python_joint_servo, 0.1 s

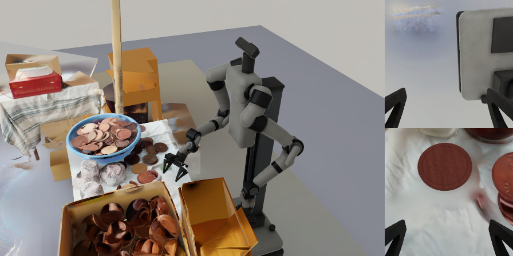R joints 25 10 -33 -120 -14 50 -2, 443 40 44, 62 35 -70, 49 -87 0, 89. L joints 54 37 10 -114 13 48 -7, 123 295 -167, 9 -1 -100, -8 -100 0, 89. Torso joints 680. Base. Camera 754 1336 1256, -26 -78 -56, -95 32 0
right.servo_j([0.428, 0.179, -0.574, -2.090, -0.236, 0.877, -0.043])
right.gripper.move(0.089)
left.servo_j([0.950, 0.643, 0.170, -1.995, 0.218, 0.838, -0.130])
left.gripper.move(0.089)
torso.move(0.680)
base.move(0.000, 0.000, 0.000)

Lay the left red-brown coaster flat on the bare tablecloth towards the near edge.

base.move(0.009, 0.005, 0.000)
